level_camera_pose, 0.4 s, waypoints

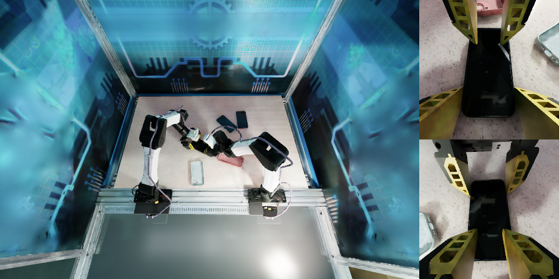R -16 950 479, -60 72 35, 51 0 86, 37. L -97 959 523, 58 75 -31, -48 0 -88, 74. Camera 972, -1 87 50, 100 1 0
R496737370440572535551500586037 L476740381558575469452500412074

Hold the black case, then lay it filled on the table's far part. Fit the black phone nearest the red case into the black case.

R498744367444577531551502586036 L476742379556576467451498413033
